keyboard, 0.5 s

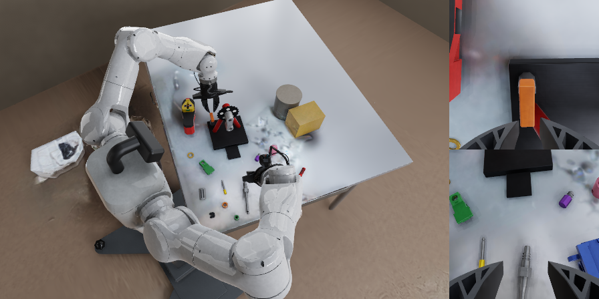R 117 993 469, -21 83 52, 97 12 20, 37. L -62 1075 841, 5 98 -21, 97 0 23, 26. Camera 1199, 0 86 51, 100 0 0

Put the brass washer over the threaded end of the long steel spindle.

R> a3 f29 s7 i5 e2 j1 x1
